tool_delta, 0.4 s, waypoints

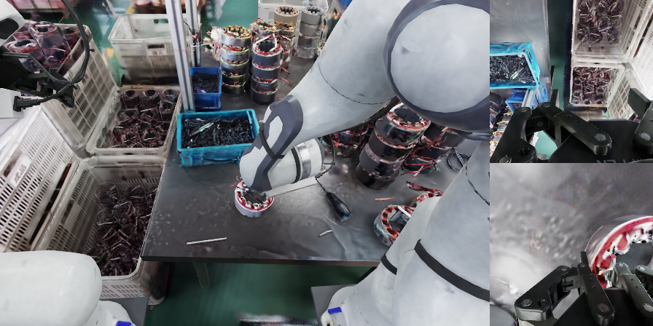R 96 690 461, 0 100 1, -94 1 -34, 25. L -384 337 431, 0 89 45, -100 4 -7, 88. Camera 719, 2 76 65, 100 -3 0

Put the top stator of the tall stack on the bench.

R501502496500500500540
